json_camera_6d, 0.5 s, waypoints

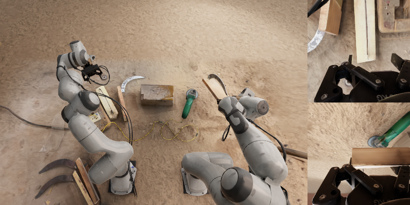R 471 -21 1073, -10 -13 99, -98 18 -8, 82. L -473 -176 1307, 15 65 74, -87 44 -22, 88. Camera 1220, -2 -49 -87
{"right": {"position": [0.471, -0.021, 1.073], "rotation": [0.170, 0.975, 0.143, -0.980, 0.182, -0.078], "gripper": 0.082}, "left": {"position": [-0.473, -0.176, 1.307], "rotation": [0.472, 0.614, -0.633, -0.870, 0.442, -0.219], "gripper": 0.088}}

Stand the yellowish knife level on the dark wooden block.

{"right": {"position": [0.532, -0.002, 1.092], "rotation": [0.169, 0.973, 0.160, -0.980, 0.183, -0.079], "gripper": 0.041}, "left": {"position": [-0.477, -0.158, 1.348], "rotation": [0.486, 0.593, -0.642, -0.861, 0.451, -0.235], "gripper": 0.088}}
